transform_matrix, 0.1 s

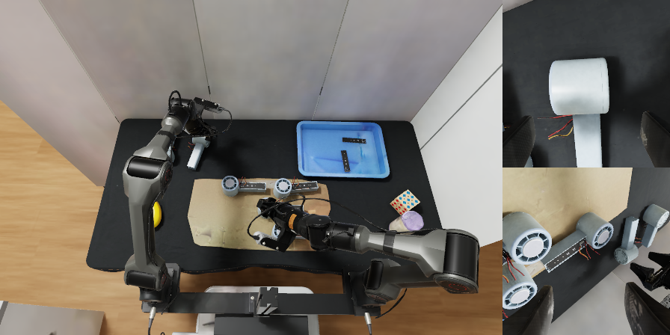R 191 -15 185, 53 48 -70, 11 78 62, 52. L 499 228 96, 24 -4 -97, -31 -95 -4, 81. Camera -110 30 1013, 46 1 -89, 2 -100 0
right matrix: -0.842 0.107 0.528 0.191 0.401 0.779 0.482 -0.015 -0.360 0.618 -0.699 0.185; gripper: 0.052
left matrix: 0.920 -0.311 0.238 0.499 -0.311 -0.950 -0.041 0.228 0.239 -0.036 -0.970 0.096; gripper: 0.081

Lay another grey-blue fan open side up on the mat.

right matrix: -0.842 0.107 0.529 0.191 0.402 0.778 0.483 -0.015 -0.360 0.619 -0.698 0.185
left matrix: 0.926 -0.292 0.238 0.505 -0.286 -0.956 -0.062 0.233 0.245 -0.010 -0.969 0.101
